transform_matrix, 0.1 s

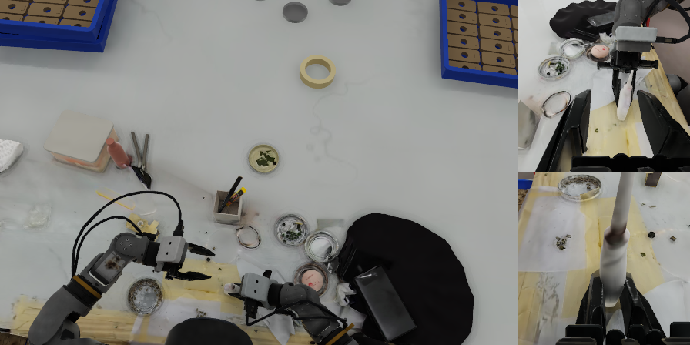R 196 12 31, 8 85 -53, 100 -9 1, 12. L 224 68 137, -1 -93 -37, -100 1 0, 41. Camera 39 -40 1030, 42 2 -91, 11 -99 2
right matrix: 0.041 0.996 0.084 0.196 0.527 -0.093 0.845 0.012 0.849 0.010 -0.528 0.031; gripper: 0.012
left matrix: -0.005 -1.000 -0.010 0.224 -0.375 0.011 -0.927 0.068 0.927 -0.001 -0.375 0.137; gripper: 0.041

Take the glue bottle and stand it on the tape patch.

right matrix: 0.047 0.995 0.083 0.196 0.532 -0.095 0.841 0.011 0.846 0.005 -0.534 0.031; gripper: 0.007
left matrix: -0.005 -1.000 -0.009 0.224 -0.375 0.010 -0.927 0.068 0.927 -0.001 -0.375 0.137; gripper: 0.042
